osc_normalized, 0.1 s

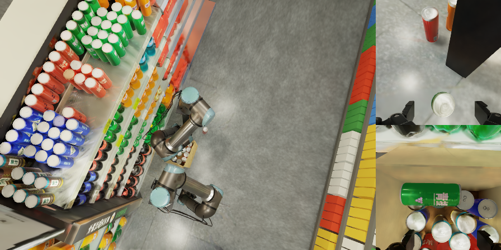R 63 -51 286, 13 -1 -99, -8 -100 0, 87. L -169 295 236, 30 22 -93, 60 -80 0, 87. Camera -128 179 2610, 6 -21 -98, -96 -27 0

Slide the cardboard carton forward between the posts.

[-0.008, -0.018, 0.121, 0.000, 0.000, 0.000, -1.00, 0.000, 0.000, 0.000, 0.000, 0.000, 0.000, -0.99]
